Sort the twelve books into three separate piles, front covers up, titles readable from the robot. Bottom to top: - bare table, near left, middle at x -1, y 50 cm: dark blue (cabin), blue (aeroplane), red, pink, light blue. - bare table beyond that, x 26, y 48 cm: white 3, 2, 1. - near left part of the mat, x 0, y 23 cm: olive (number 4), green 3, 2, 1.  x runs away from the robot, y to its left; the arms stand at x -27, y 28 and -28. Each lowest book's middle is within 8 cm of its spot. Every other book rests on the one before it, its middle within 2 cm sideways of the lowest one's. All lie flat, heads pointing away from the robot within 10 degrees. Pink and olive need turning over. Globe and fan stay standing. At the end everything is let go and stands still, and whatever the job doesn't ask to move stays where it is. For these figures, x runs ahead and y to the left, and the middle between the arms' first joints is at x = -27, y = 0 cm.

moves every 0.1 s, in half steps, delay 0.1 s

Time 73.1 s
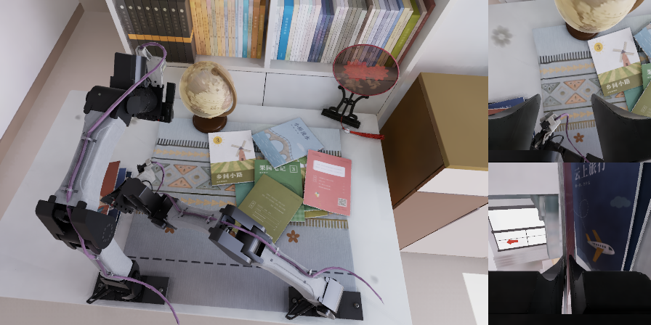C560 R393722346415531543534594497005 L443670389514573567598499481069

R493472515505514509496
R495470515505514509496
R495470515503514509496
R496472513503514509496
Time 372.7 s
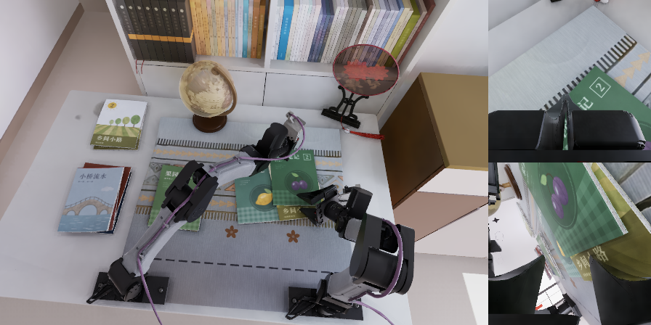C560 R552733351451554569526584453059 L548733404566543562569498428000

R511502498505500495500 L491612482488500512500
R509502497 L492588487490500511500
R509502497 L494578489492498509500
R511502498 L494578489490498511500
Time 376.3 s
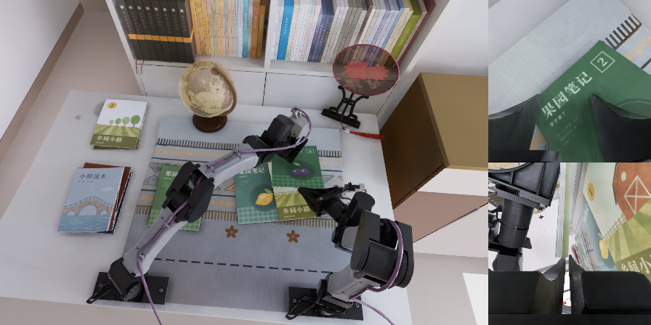C560 R550719355448527581500595468004 L545729401557560556570500428069

R499444506519492497497 L515352517518500479500
R497436504519490495497 L514346514517500481500
R498442502517490497497 L510356512515500482500
R499440506519490497497 L514358516518500479500
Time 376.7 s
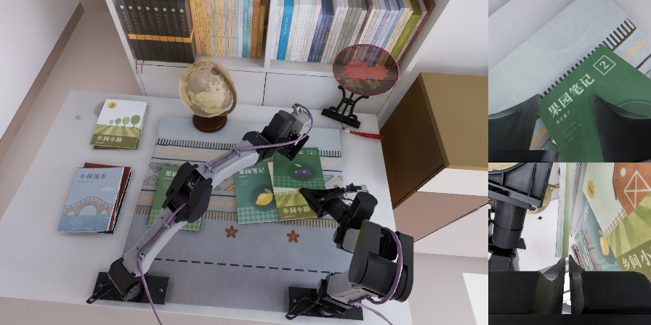C560 R550716354449527581501595469004 L545721401558558556570500428069

R496450510519490497497 L510384512515500480500
R496456512514490498497 L507396509515500484500
R496456512514490500497 L507398509515498484500
R496454512516490501497 L505396509515498484500
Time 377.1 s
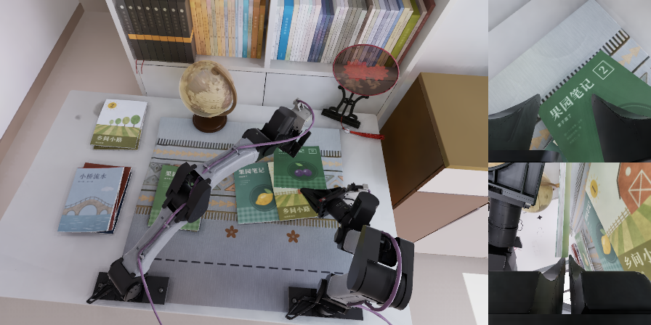C560 R550715354448527581502595470004 L546720402559557557570500428069

R496458510514492498497 L505400509513498484500
R497472506510496500497 L505410509512498486500
R497486504 L503440507508500491500
R500498502 L499480504
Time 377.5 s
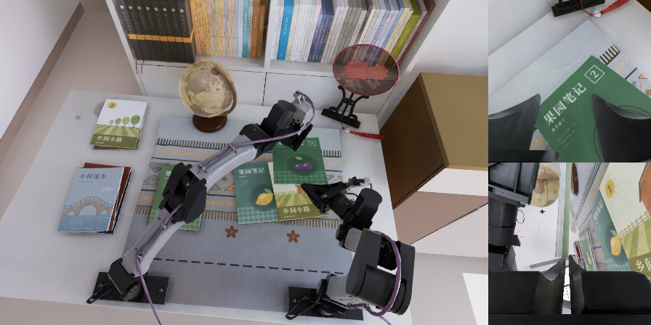C560 R550710355446521581504597478004 L547705403563549561570499428069

L498514502
L496526499
L498526500
L498524500
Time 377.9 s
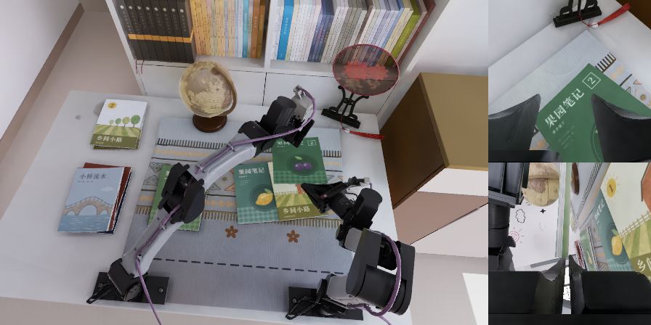C560 R550710355446521581504597477004 L547704403563548561570499428069

L500522500
L502520500
L502518500
L502518502
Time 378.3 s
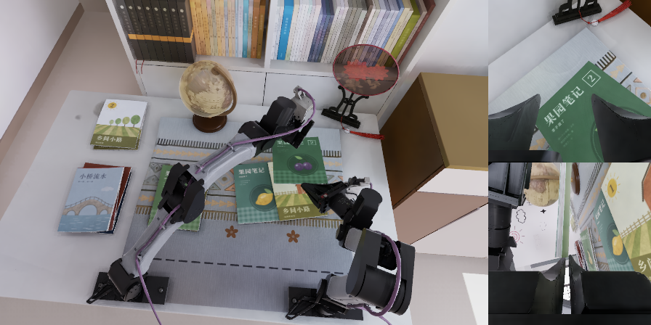C560 R550710356446521581503597477004 L547704403563549560569499428069

L502518502
L502516502
L500518500
L500514500
L500508500
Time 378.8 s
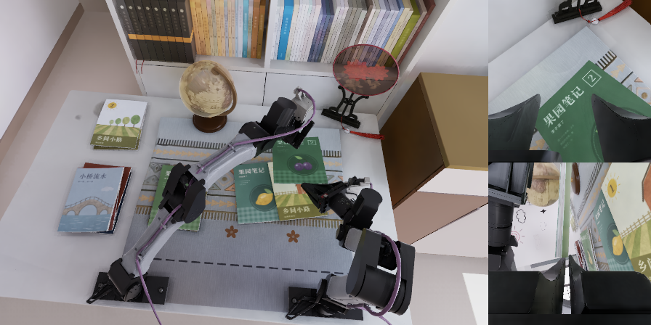C560 R550710356446521581503597477004 L547706403563549560569499428069

L498506500
hold
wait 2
R470492497498500502497 L483488481498500502500
R442482495 L465476464495500505500
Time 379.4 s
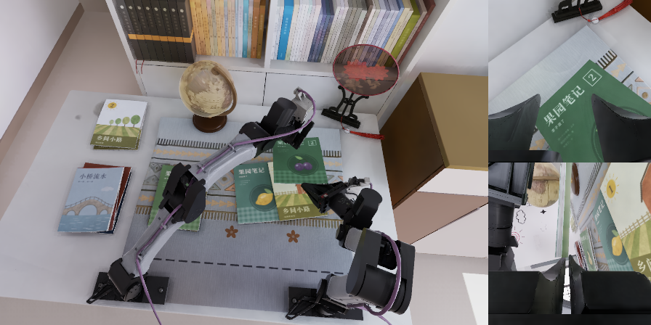C560 R550710356446522581503597477004 L547708402562550560569499428069

R422474491 L451450451495500505500
R449482490498506502497 L465412466
R452496484491510503497 L463382466507500493500
R443502476489510504497 L456392456505500497500
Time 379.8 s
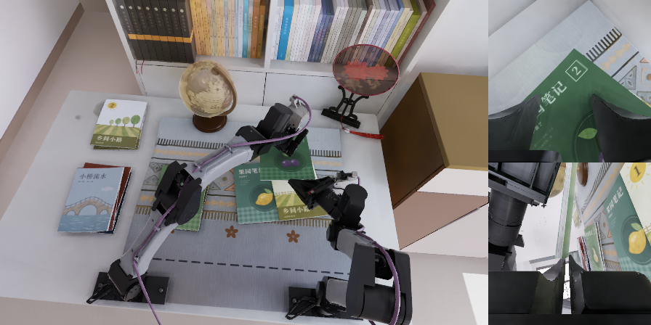C560 R538704356444520580504598479004 L541708397560557557569499428069

R428500470489510504497 L446408447500500500500
R455504478491510503497 L462426461
R460510481491514503497 L459426463502500498500
R452514482490516500497 L453428456500500500500
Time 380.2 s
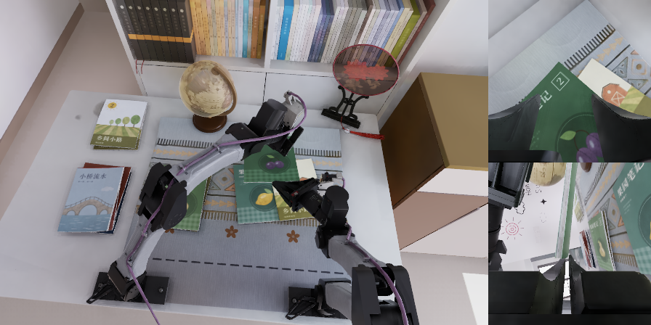C560 R526702353443520580503597477004 L535701390559559556569499428069

R435512475489514502497 L444424446498500502500
R462512484492514501497 L460422459
R469514493492518501497 L460418459505500497500
R458516497492518501497 L453426452500500500500
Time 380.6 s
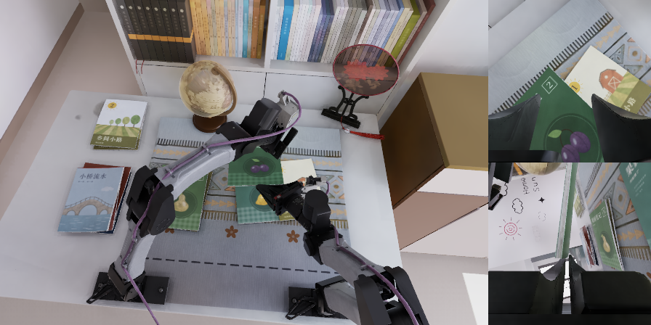C560 R514702350444523579503597474004 L528695384557562554569499428069

R438512494494514501497 L442428444497500504500
R461510502496514501497 L460432461
R464500512498518502497 L460428461505500497500
R449494514500516502497 L451434453502500500500
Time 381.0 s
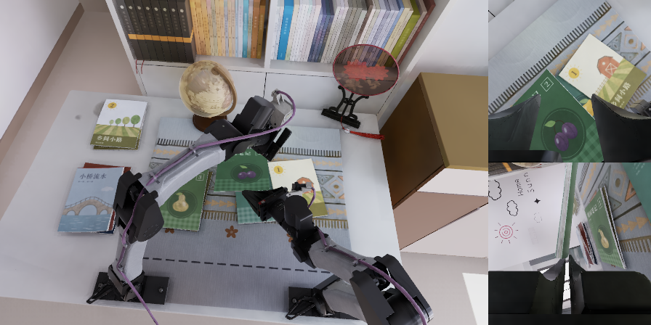C560 R504705347444526579503595470004 L522689378555566552569499428069

R431496511500514502497 L440434444498500502500
R456496511502514502497 L456436460
R460500510500516502497 L458434459502500498500
R451502504500514502497 L451440451500500502500
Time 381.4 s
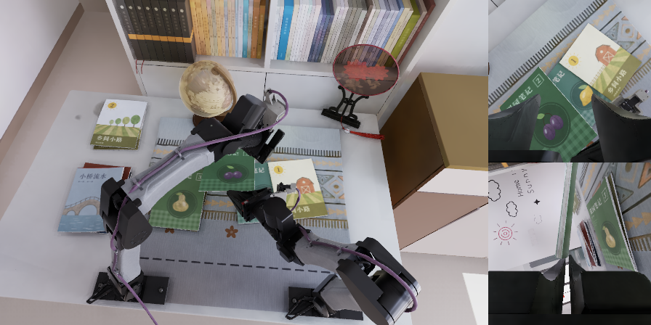C560 R492705346445527579503595470004 L515683371553569550569499428069

R433502499500512502497 L444436444500500502500
R455500501500512502497 L458436461
R460500499501514504497 L456432460505498497500
R452502494501514504497 L449440451500498500500
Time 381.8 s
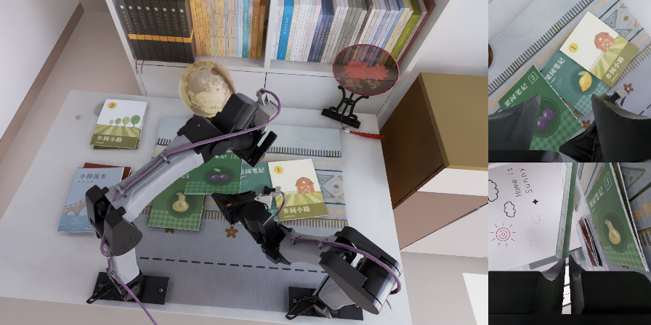C560 R481707344446527580502595469004 L508678364551572548569499428069

R435506487500512502497 L444440446500500502500
R457504493500510502497 L459438463
R461504492500512502497 L477440478509498493500
R456510483500512500497 L486454488509500493500
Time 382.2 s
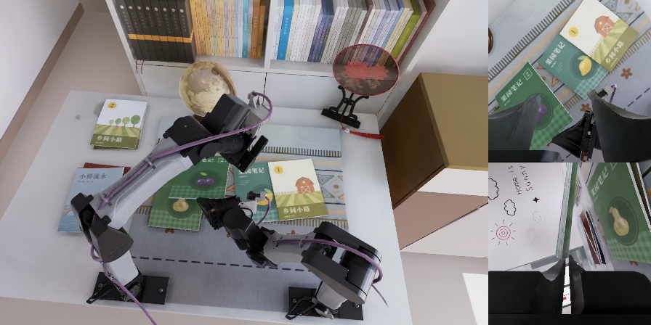C560 R470708341446526580501595469004 L502675358548575545569499428069

R445512477500512500497 L489464492507498495500
R462510482498510500497 L491464492507498495500
R476510488498512500497 L491464492507500495500
R482510489500514500497 L491464494507500493500
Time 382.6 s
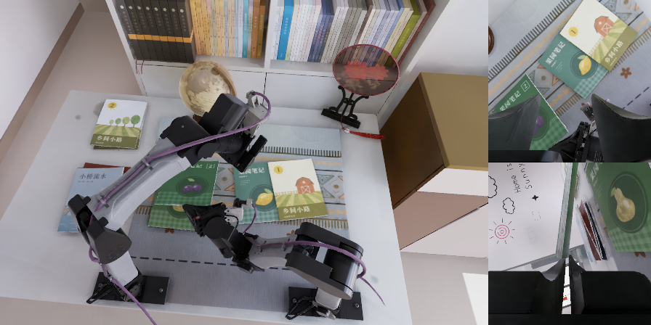C560 R460709336446526580500595469004 L502675358548575545569499428069

R482512489500512498497 L493464495507498493500
R484512487500510498497 L495470495507500495500
R491510492500510498497 L498484500
R494508497500510498497 L500498500
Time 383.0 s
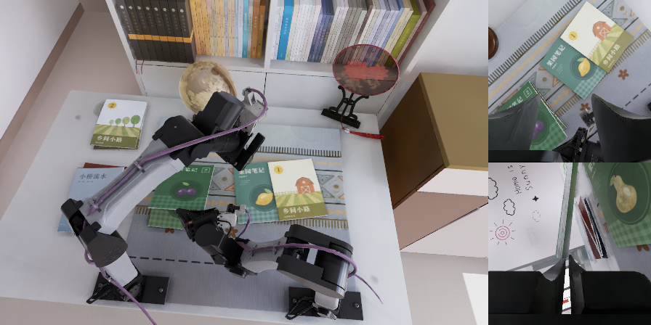C560 R456710332447526581499595469004 L501669357551572547569499428069

R496508497500508498497 L502506500
R496508497501508496497 L502506500
R495510495501508496497 L502506500
R495510493501508496497 L502506502
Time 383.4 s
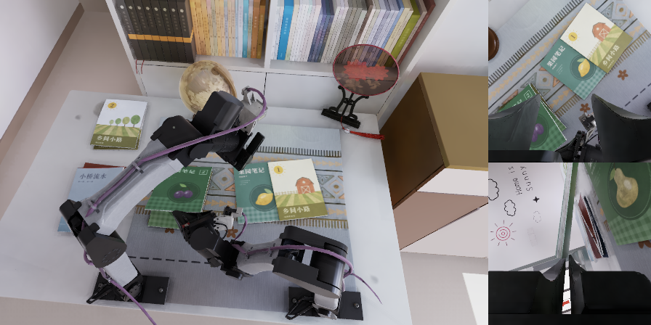C560 R453710331448526581499595469004 L501669357551572547569499428069

R500510498500506498497 L500506502
R506508503500506498497 L500506502
R507508505501506496497 L500506502
R507506505500506498497 L500506502
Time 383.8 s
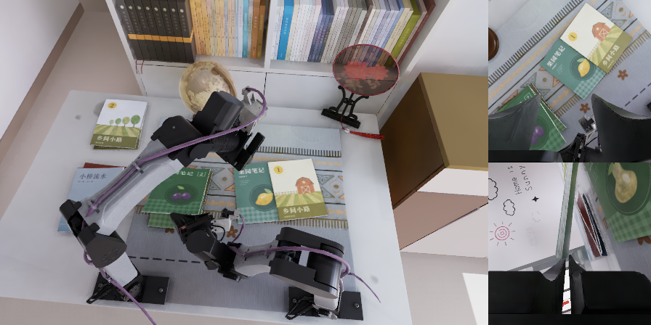C560 R452711330448526581499595468004 L501669357551572547569499428069

R507504505500506498497 L500506502
R507506505501506496497 L500506502
R507504505501506496497 L500506502
R506504503 L500506502
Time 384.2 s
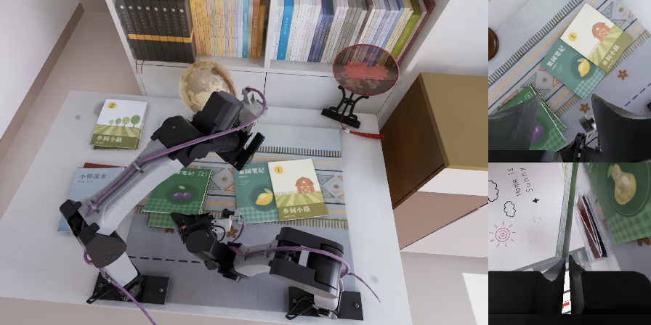C560 R453711331449527582499595469004 L501669357551572547569499428069

L500506500
L500506500
L500506500
L500506500
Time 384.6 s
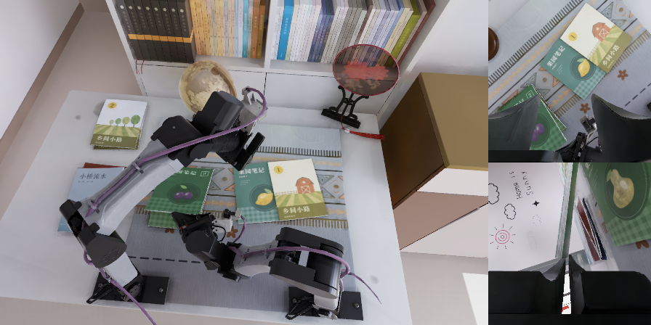C560 R454712331451527583499595469004 L501669357551572547569499428069

L500506502
L500506500
L500504500
L500506500
L500504500
L500504500
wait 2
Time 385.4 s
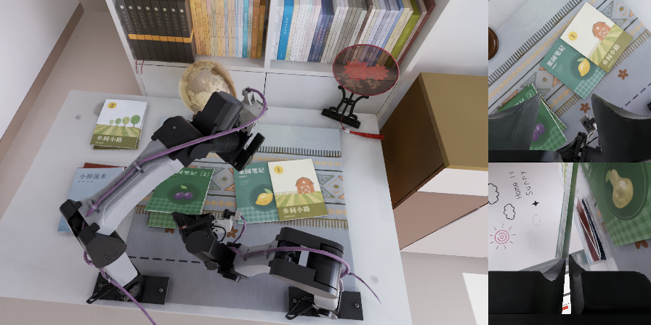C560 R454712331451527583499595469004 L501670357551572547569499428069

R498522500
R498546498500500502497
R500560498
R507562497
R511560494497498491514
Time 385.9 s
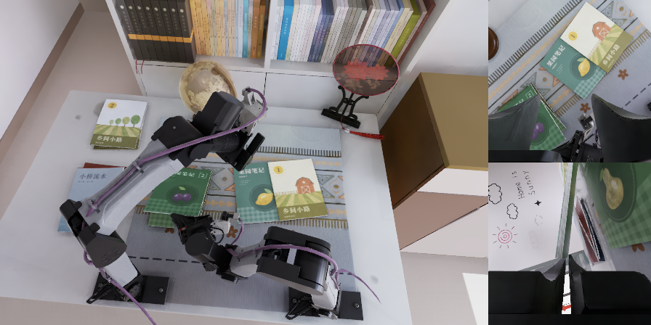C560 R451717331450524583495595470005 L501670357551572547569499428069

R514560490496498487509
R512560488491496478514
R510558486488494474506
R506554487485492469509
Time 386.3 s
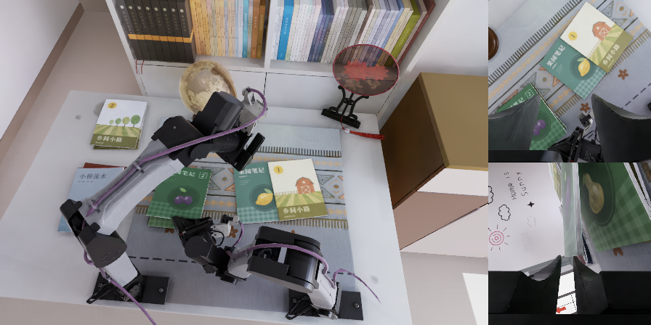C560 R453726330453532582507594467020 L501670357550572547569499428069

R496540487482488471505
R491530490480486474509
R489518494479486478506
R488502498484490487500
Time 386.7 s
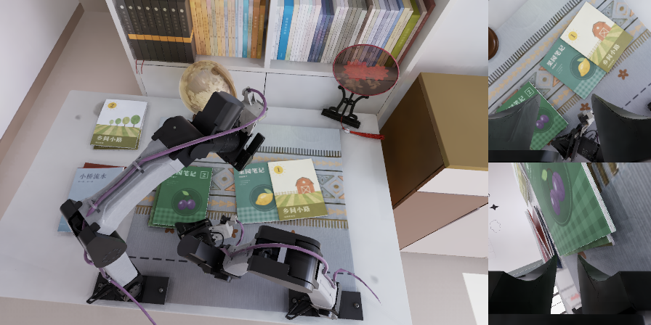C560 R453735328458550575528586458030 L501670357550572547569499428069

R491494503487492496500
R496488497492494499500
R502488490496496499500
R504464478497494495500
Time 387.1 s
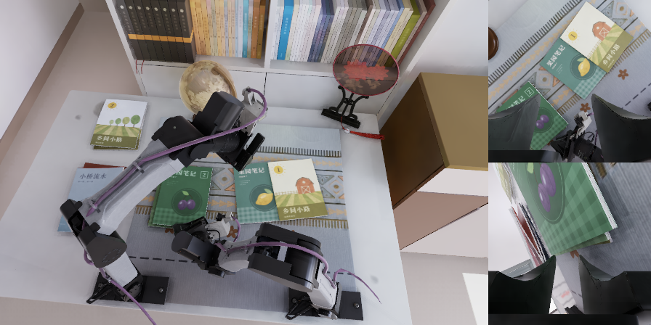C560 R452737327458556572533583455030 L501670357550572547569499428069

R505442468494490489500
R502398466493490493508
R493366468494490497508
R494358473490490496509
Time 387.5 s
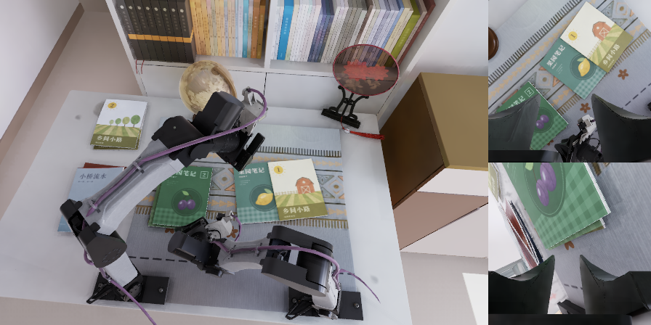C560 R455728322464565567546575452037 L501670357550572547569499428069

R496366477485490493505
R494408485488492500500
R491448490493494507500
R502484490495496505500
